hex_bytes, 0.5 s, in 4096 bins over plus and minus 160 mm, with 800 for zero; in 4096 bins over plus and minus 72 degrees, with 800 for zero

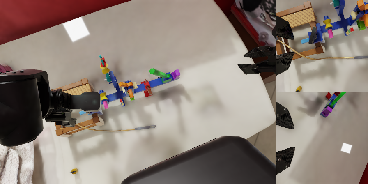R 386 701 292, -40 87 29, 59 0 81, 43. L -223 706 99, 0 100 2, 6 2 -100, 30. Camera 942, 0 97 24, 100 0 0

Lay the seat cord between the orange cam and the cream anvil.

800800800800800800898B658DE8E47F98907C4AFF
